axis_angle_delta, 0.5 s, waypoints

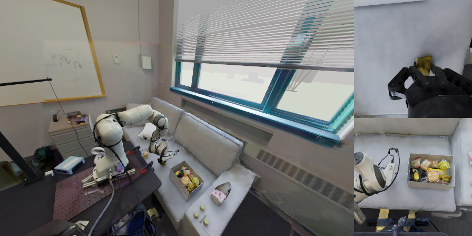R 434 35 22, -7 -1 -100, -98 18 7, 46. Camera -73 -677 1075, 62 64 -45, 74 -67 6

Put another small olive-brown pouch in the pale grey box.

position: 0.5 -2.7 12.5; rotation: -0.05 -0.09 -0.99 10.3; gripper: 1.6
